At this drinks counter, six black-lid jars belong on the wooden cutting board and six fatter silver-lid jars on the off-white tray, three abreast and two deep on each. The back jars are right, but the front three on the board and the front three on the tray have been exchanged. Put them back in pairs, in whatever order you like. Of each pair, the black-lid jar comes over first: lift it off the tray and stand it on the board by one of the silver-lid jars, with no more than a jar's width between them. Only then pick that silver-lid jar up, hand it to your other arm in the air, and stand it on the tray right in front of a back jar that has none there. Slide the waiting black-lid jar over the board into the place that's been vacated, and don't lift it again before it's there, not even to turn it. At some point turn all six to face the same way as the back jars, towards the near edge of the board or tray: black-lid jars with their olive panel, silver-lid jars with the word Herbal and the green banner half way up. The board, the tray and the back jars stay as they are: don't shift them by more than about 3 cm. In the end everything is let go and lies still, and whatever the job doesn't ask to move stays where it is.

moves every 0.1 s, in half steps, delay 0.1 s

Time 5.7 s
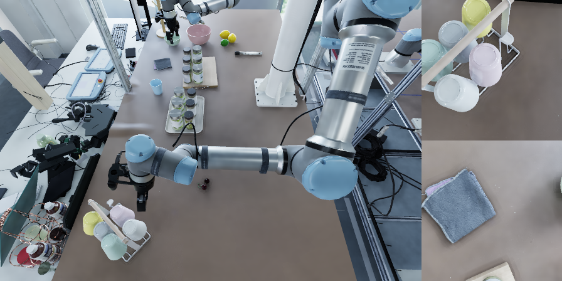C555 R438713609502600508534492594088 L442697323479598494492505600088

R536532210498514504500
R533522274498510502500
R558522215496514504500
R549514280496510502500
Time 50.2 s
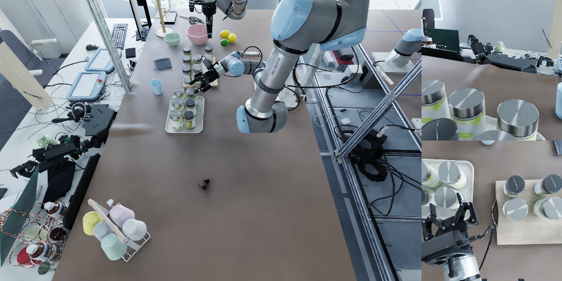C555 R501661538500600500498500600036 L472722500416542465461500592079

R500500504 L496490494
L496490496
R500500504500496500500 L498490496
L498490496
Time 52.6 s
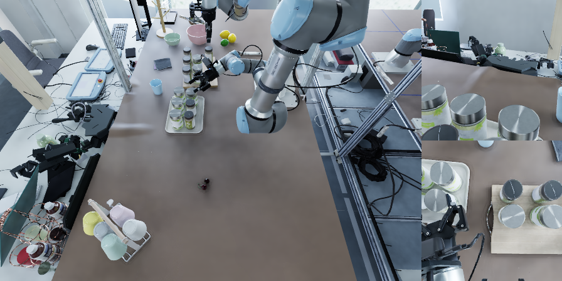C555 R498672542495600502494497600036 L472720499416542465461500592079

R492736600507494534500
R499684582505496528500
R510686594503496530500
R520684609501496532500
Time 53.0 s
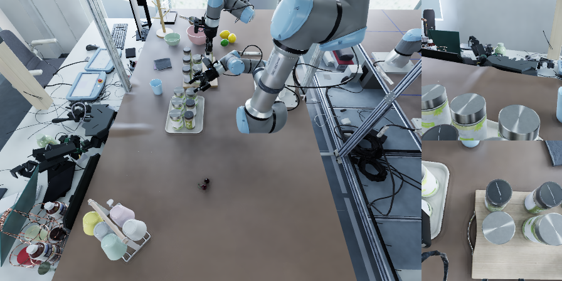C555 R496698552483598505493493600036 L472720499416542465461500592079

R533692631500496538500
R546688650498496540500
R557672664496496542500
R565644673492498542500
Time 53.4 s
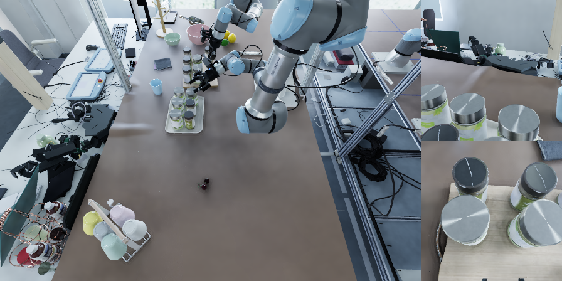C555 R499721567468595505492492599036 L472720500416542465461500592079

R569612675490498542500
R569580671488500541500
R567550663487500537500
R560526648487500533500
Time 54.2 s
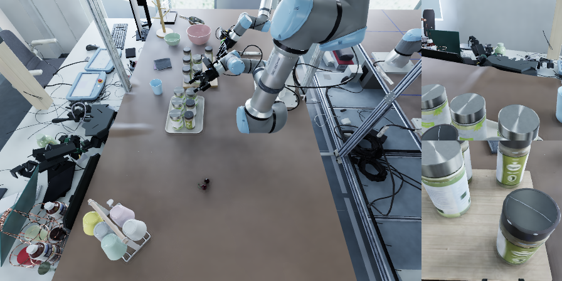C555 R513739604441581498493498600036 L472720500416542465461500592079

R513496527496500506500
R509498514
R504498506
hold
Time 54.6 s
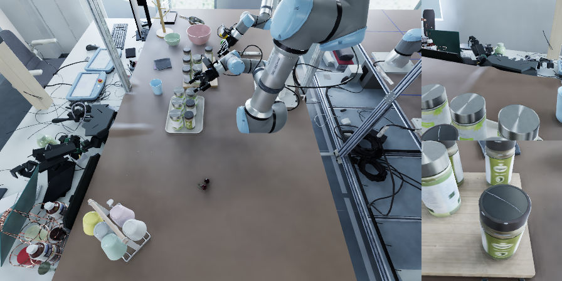C555 R515738609438579496494500600036 L472720500416542465461500592079

hold
hold
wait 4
R492508498 L500500490506498488500
R482514499 L499502482511494476500
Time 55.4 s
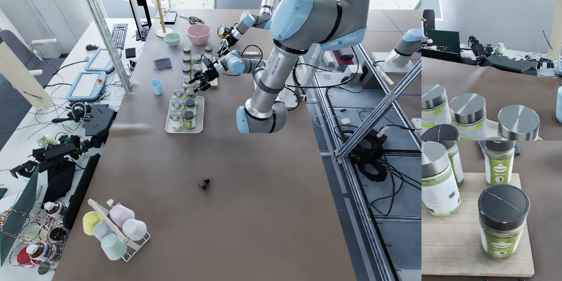C555 R515738609438579496494500600036 L472720500416542465461500592079

R474520497 L499502472517492465500
R464524499 L499504466520490457500
R462526500 L500504462522490453500
R460526500 L500504462522492453500
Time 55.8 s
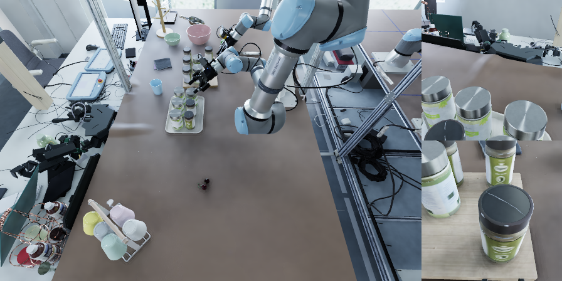C555 R513740609438579496493500600036 L472720497424554465458500591079

R460526500 L500502462524492453500
R458526500 L500502462524492453500
R458520500 L500502462524490453500
R456514500 L500502462526490451500
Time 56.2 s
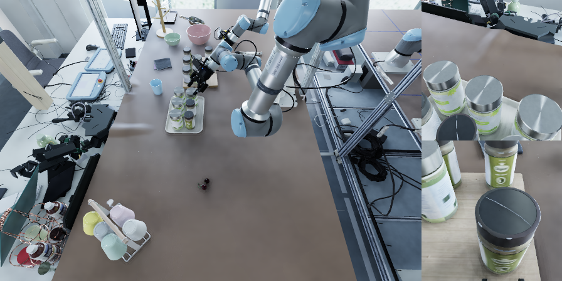C555 R508743608438579496493500600036 L472721492438571468455500589079

R454508500 L502500462526490453500
R454506498 L502500462526490453500
R454504498 L503494464526490453500
R452502498 L503488464528490453500
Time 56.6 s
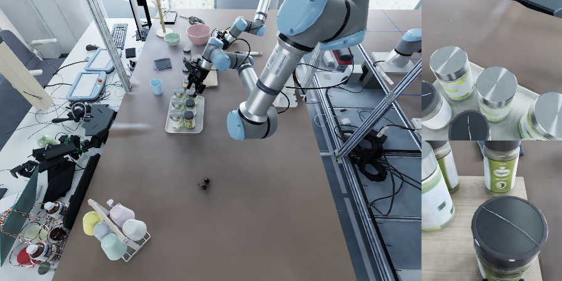C555 R503744608438579496493500600036 L472721488455585474451500587079

R452502498 L500482462528490453500
R452500498 L500478462528490455500
R452500500 L500476462528490455495
R452500500 L500474462530490455495
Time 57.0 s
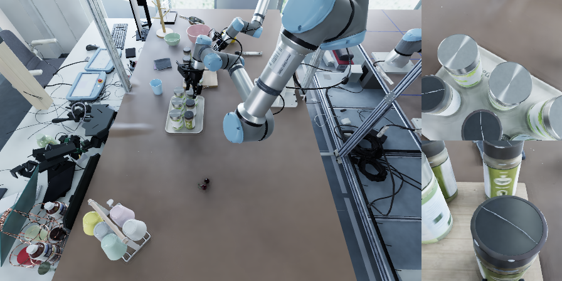C555 R498744608438579496493500600036 L472719483473595483447500585079

R454500500 L500474462530490455495
R454500498 L500474460530490455490
R454502498 L501480470523494467500
R452502498 L499486478515496477500
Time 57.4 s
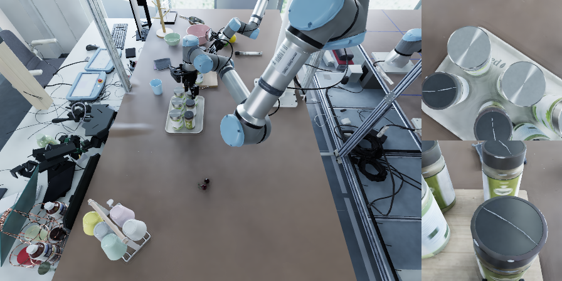C555 R492744607438579496493500600036 L473716479492600495444500583073

R452502500 L499492486510498488500
R452500500 L498496492504498494504
R460500500 L498500494502498496505
R466500499 L498500496502500498505
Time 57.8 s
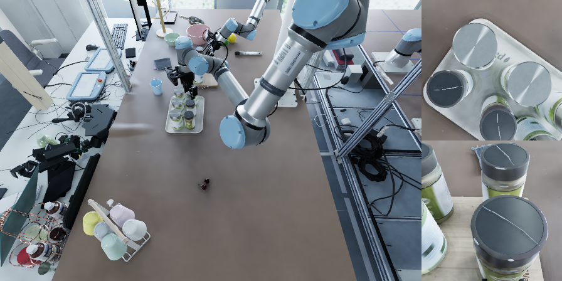C555 R487744607438579496493500600036 L473715477500600500443500582068

R474500501 L498502496500500500505
R482500501
R498494502
R510486504
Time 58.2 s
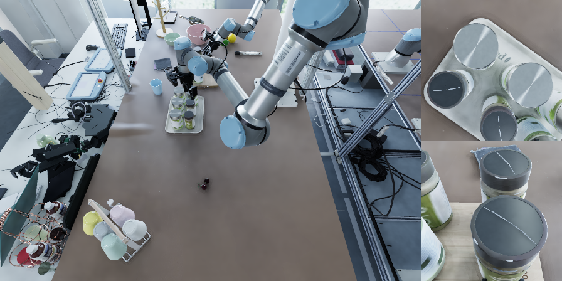C555 R484744607438579496493500600036 L473715477500600500443500582074

R522480503
R530474505
R536472505
R538470504 L502500504
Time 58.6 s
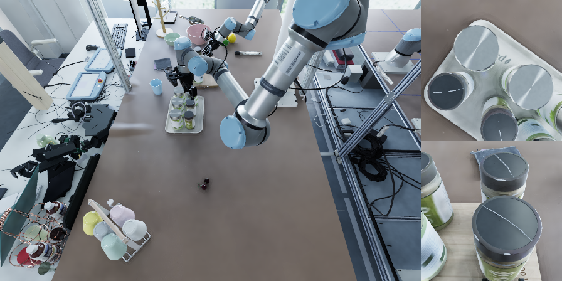C555 R486743607438579496493500600036 L472715477500600500443500582074

R538470504 L504500504
R534472503 L502500504
R529474513502500494500 L502498502
R521476521502500488500
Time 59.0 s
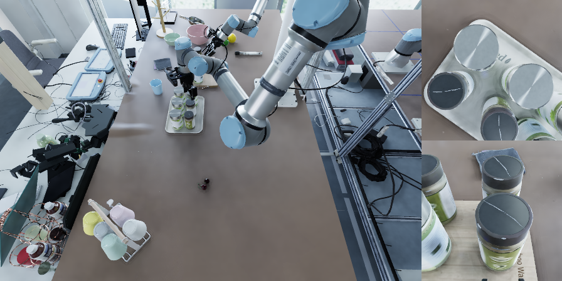C555 R491739607438579496493500600036 L473715477500600500443500582074

R517476531501500484500
R512474538501500482500
R510474542501500480500
R510474542501500480500
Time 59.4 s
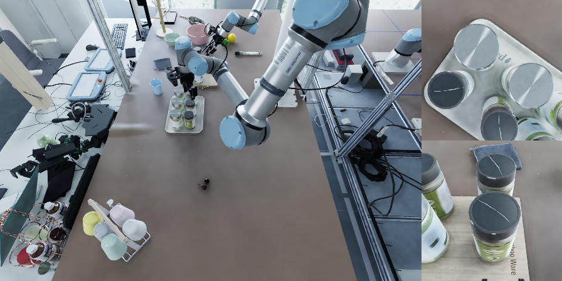C555 R493736610442582496493500600036 L473715477500600500443500582074

R510474542501500480500
R510474542501500480500
R510474544501500480500
R510474544503500478500
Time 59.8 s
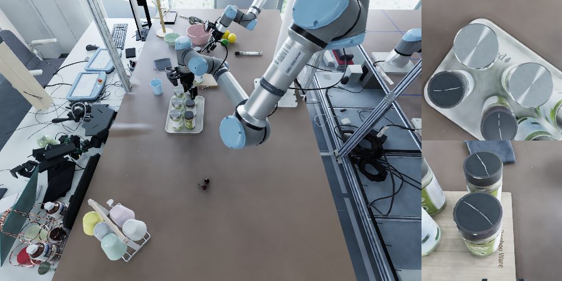C555 R495733615450587496493500600036 L473715477500600500443500582074

R510474544503500478500
R508474542503500480500
R508474542501500480500
R508474542501500480500
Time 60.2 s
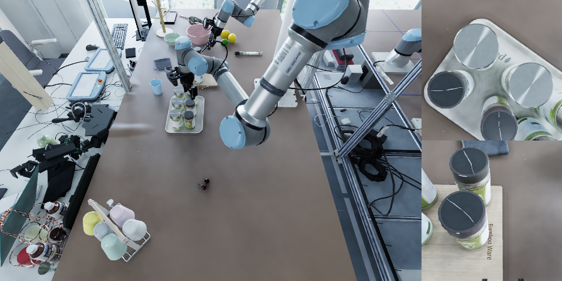C555 R496730620458591497493500600036 L473715477500600500443500582074

R510474544501500478500
R510474544501500478500
R510474544501500478500
R510474542501500480500
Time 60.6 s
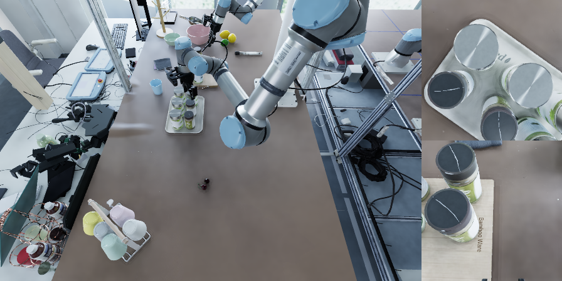C555 R497727625467594498493500600036 L473715477500600500443500582074

R510474542501500480540
R510474542501500480540
R510474542501502480540
R510474542501502480540
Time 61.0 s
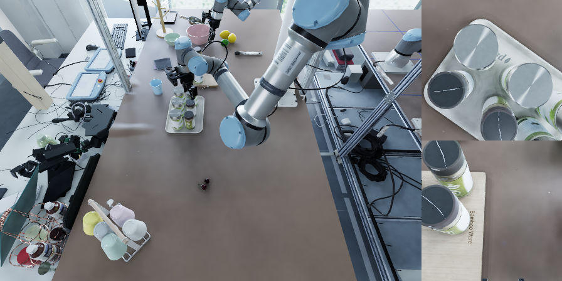C555 R498724630475597498493500600043 L473715477500600500443500582074

R508474540501502480536
R507476536501500482522
R505478532501500484510
R505480528501500486510
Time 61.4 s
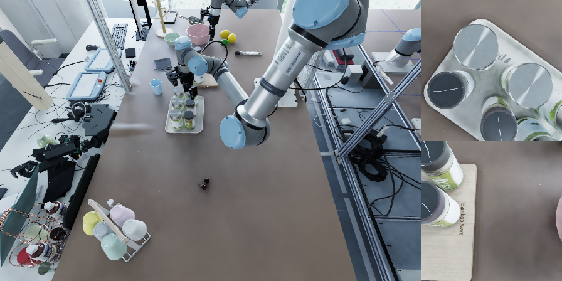C555 R500721634483599499493500600080 L473715477500600500443500582074

R505482526502500488500
R505484524502500488500
R503484522502500490500
R503486520500500490500
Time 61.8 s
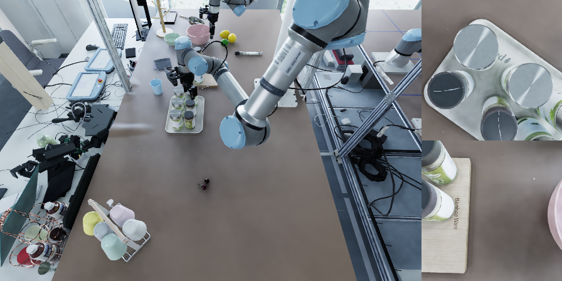C555 R500719637488599499493500600086 L473715477500600500443500582074

R503486518500500492500
R503488516500500492500
R503490514500500492500
R500490512500500494500
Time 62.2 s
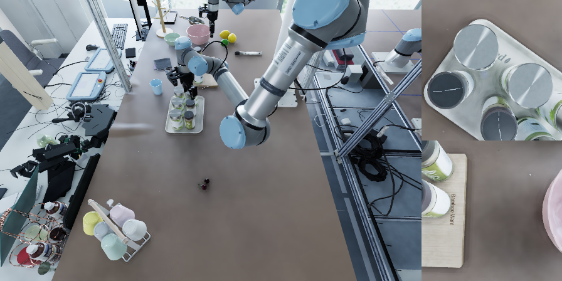C555 R501718640492600499493500600086 L473715477500600500443500582074

R500490512500500494500
R500492512
R500492510502500496500
R500494510502500496500
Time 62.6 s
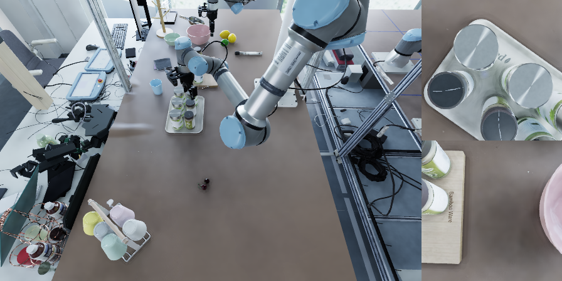C555 R502717641495600499493500600086 L473715477500600500443500582074

R500494508
R500494508500500496500
R498494508
R498494508500502496500
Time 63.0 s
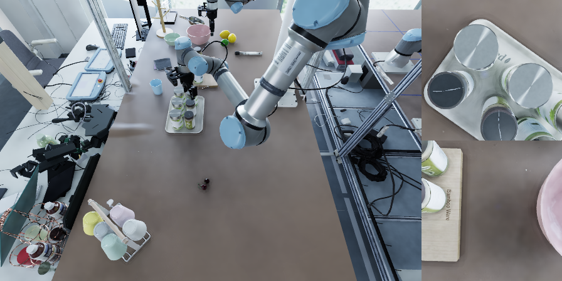C555 R502716642497600500493500600086 L473715477500600500443500582074

R498494508
R500494508500502496500
R500496508
R500496510500500496500
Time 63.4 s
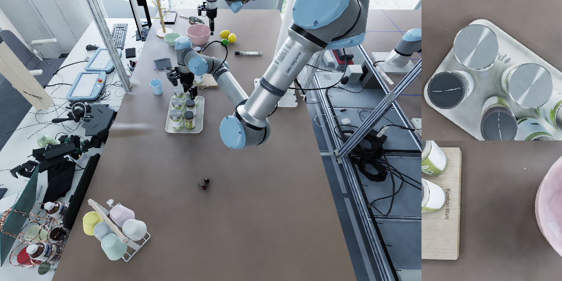C555 R502715643498600500493500600086 L473715477500600500443500582074

R500496508
R498496508
R498498506
R498498504
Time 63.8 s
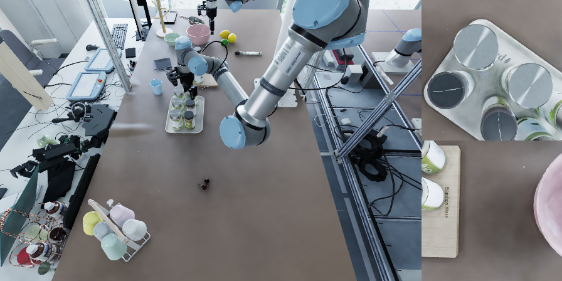C555 R502715643499600500493500600086 L473715477500600500443500582074

R498500504
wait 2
L500512502500496500500
L498524502500494500500
L498536502500490500500
L498544502500490500500
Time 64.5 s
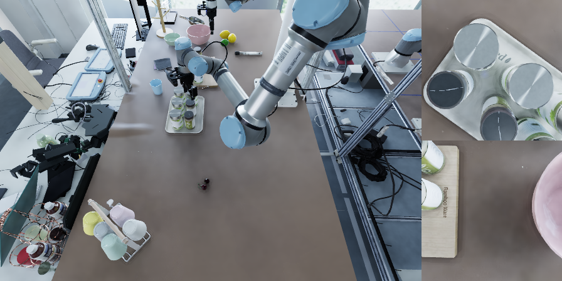C555 R502715644500600500493500600086 L473716477500600500442500581074

L498536502500492500500
L500538500500494500500
L500540500
L500544500
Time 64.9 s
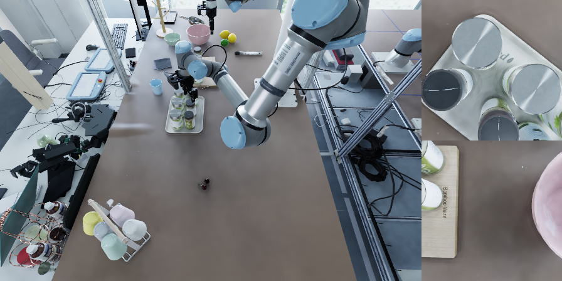C555 R502715644500600500493500600086 L472721477500600500439500579074

L500548500
L500544500
L500546500
L500546500
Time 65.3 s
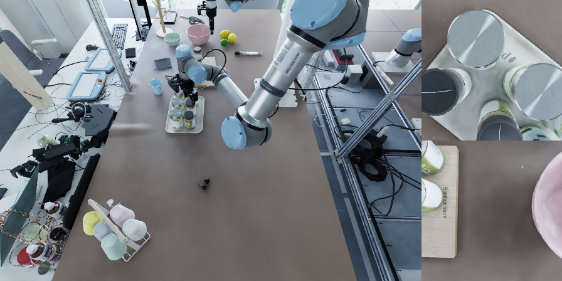C555 R502715644500600500493500600086 L472726477500600500439500579074

L500548500
L500550500
L500546498
L500540498
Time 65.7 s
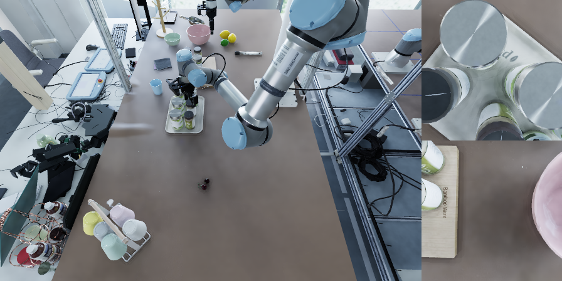C555 R502715644500600500493500600086 L472731477500600500439500579074

L500532498
L500524500
L500520500
L500510500500500500460
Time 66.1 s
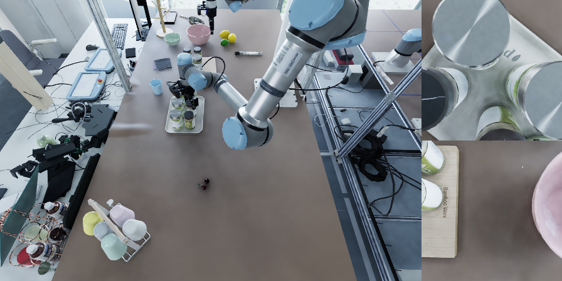C555 R502715644500600500493500600086 L472735477500600500439500579074

L500504500500500500460
L500498500500500500460
L500496500
L500496500500500500460
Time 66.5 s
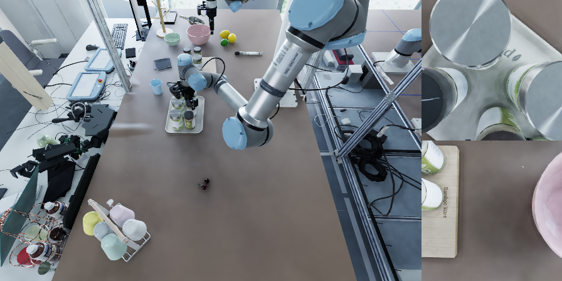C555 R502715644500600500493500600086 L472736477500600500439500579060

L500494500500500500460
L500474500500500500460
L500452500500500500460
L516418511
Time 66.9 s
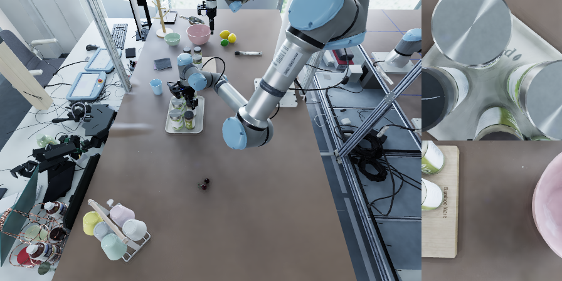C555 R502715644500600500493500600086 L473735477500600500438500579058

L533390521
L564380543502516500490
L593380560502534500490
L580410551502554500490
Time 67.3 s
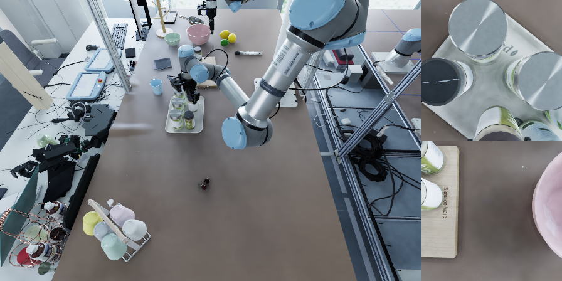C555 R502715644500600500493500600086 L476724479500600500440501580058

L562442540500570500490
L570444545500576500490
L586436555500576500490
L607422570500574500490
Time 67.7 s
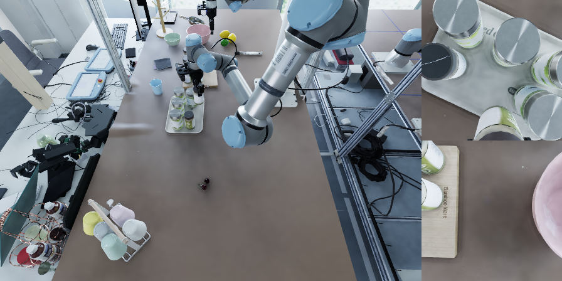C555 R502715644500600500493500600086 L485715485500600500462500592058

L623410579500572500490
L599428562500554500490
L570450543500536500490
L539470524500520500490
